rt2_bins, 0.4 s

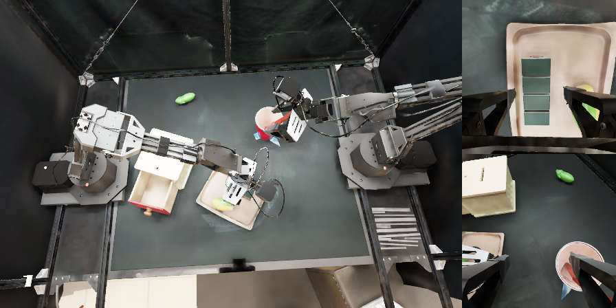R 69 -112 222, 26 66 -70, 89 -44 -8, 67. L -80 -15 34, -7 -10 -99, -87 49 1, 62. Camera -305 9 926, 37 0 -93, -5 -100 -2

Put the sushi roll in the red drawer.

0 128 128 128 128 128 128 0 128 128 126 128 128 128 20
